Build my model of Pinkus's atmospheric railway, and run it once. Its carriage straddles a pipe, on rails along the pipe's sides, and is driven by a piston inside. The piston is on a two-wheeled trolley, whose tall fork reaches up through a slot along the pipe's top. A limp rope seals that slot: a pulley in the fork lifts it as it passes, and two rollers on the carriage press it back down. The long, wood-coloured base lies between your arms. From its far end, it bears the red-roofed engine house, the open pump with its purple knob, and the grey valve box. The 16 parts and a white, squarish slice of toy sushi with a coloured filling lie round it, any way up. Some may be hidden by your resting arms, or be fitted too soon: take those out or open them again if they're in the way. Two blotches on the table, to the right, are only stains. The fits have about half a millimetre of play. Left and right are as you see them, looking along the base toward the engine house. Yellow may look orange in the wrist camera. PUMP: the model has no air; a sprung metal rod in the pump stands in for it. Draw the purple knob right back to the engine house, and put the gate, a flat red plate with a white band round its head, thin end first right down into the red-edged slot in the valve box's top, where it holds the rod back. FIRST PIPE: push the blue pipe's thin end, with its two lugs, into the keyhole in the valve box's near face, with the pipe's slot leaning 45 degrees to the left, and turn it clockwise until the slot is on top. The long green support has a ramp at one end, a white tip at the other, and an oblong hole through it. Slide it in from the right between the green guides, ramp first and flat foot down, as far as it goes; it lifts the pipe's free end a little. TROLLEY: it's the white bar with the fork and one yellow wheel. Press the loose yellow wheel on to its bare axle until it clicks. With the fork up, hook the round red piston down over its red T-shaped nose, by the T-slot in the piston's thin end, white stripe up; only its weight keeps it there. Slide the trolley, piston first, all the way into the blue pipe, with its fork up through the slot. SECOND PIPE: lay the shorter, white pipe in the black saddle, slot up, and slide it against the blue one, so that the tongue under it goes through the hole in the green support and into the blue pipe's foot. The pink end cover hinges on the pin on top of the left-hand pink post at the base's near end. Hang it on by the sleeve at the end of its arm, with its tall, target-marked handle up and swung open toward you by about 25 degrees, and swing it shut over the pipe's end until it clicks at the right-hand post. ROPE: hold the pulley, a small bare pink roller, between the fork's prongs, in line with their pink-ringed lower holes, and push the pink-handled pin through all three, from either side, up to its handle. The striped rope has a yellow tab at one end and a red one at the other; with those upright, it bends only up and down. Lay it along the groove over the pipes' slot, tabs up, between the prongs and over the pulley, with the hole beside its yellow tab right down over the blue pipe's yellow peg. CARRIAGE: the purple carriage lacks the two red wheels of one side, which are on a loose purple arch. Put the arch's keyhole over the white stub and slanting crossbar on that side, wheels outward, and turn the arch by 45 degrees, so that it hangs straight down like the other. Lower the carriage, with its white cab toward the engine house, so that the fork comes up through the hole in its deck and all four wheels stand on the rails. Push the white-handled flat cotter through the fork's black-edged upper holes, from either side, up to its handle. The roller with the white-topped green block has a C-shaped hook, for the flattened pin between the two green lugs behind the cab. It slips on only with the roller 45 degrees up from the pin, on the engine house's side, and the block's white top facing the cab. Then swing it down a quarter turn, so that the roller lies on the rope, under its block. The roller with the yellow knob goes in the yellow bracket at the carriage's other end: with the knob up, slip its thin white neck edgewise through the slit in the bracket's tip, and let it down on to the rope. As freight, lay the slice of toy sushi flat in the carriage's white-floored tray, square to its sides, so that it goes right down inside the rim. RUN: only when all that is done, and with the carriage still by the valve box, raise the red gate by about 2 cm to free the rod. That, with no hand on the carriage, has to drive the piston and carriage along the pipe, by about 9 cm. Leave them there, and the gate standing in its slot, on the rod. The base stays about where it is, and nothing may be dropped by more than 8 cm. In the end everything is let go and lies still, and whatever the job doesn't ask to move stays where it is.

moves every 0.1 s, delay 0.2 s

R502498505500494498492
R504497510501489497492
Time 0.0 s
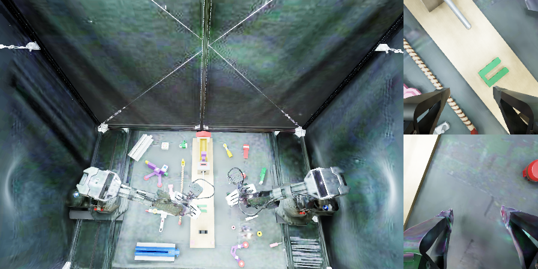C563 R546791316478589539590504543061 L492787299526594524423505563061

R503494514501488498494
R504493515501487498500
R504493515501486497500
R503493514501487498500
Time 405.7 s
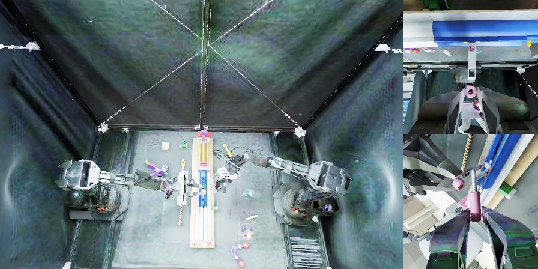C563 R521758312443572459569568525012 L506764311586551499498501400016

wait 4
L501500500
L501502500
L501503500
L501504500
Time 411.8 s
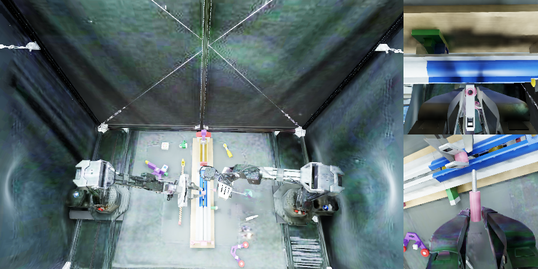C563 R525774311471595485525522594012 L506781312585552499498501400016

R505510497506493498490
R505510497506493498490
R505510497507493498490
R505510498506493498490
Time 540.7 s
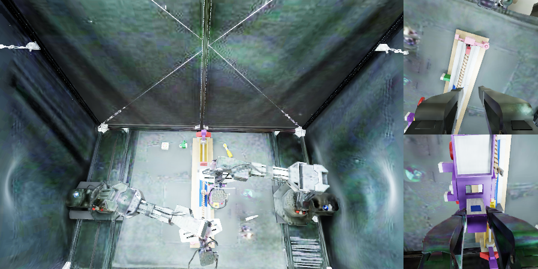C563 R520744315501600497400501503022 L502745268501600504597498526021

R501503503
R502502502
R502502502
R501502502
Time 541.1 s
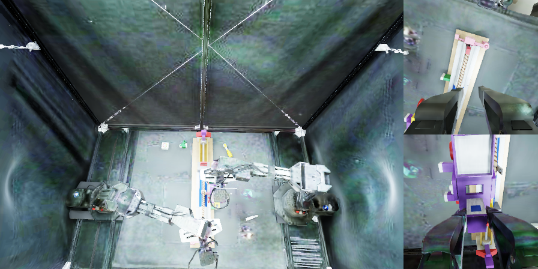C563 R520743316499600498400499500022 L502745268501600504597498526021

R500502501
hold
hold
hold
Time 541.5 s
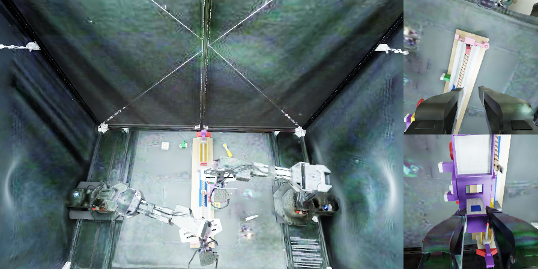C563 R521744316499600499400499500022 L502745268501600504597498526021

hold
R494501500
R488502500
R482503500
R480501499
R480501499
R484500498
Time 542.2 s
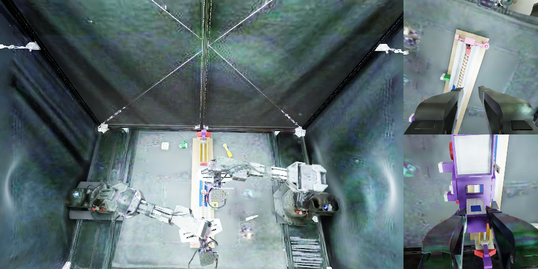C563 R518745317500600499400500500022 L502745268501600504597498526021

R485502498
R484503498
R483504497
R483504497
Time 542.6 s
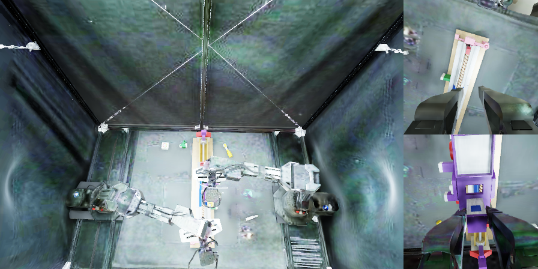C563 R513746317500600499400500500022 L502745268501600504597498526021

R485503497
R489501498
R493503498
R495505497
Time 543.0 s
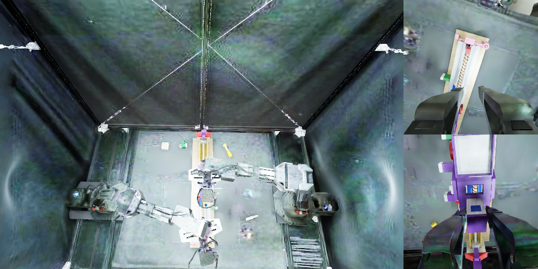C563 R509748317500600499400500500022 L502745268501600504597498526021

R495507497
R497509497
R498510497
R498509497
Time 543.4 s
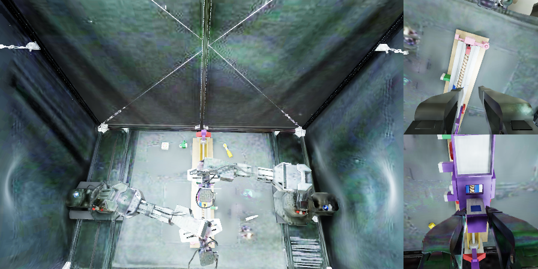C563 R507749318499600499400499500022 L502745268501600504597498526021

R499507497
R499507497
R499507497
R499508497
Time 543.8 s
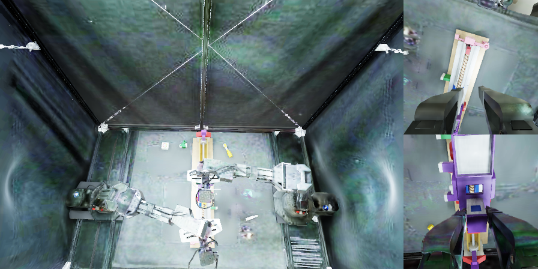C563 R507751318499600499400499500022 L502745268501600504597498526021

R499507497
R499507497
R499508497
R500508497
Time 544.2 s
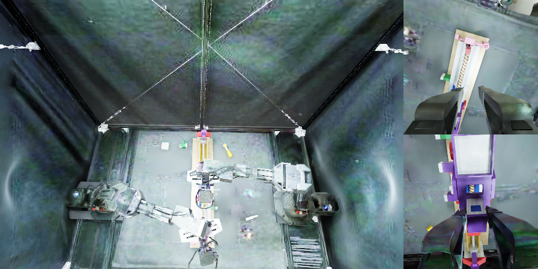C563 R507753318499600499400499501022 L502745268501600504597498526021

R499508497
R499507497
R499507497
R499505497
